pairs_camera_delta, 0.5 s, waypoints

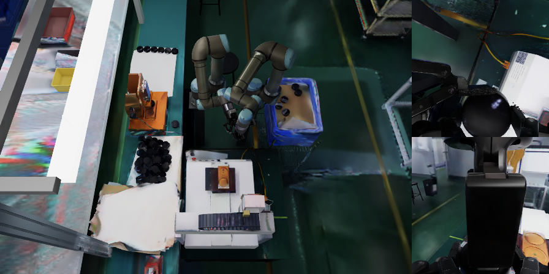R 213 -17 1908, 32 94 -9, -94 31 -16, 61. L 215 -14 1907, -4 36 93, 34 88 -32, 62. Camera 1963, 0 -45 -89

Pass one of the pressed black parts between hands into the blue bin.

R: position x=+0 y=+0 z=+0 rotation rx=-0.1 ry=+0.2 rz=-0.1 grip=+13 | L: position x=+0 y=+0 z=+0 rotation rx=+0.0 ry=-0.1 rz=-0.3 grip=-13
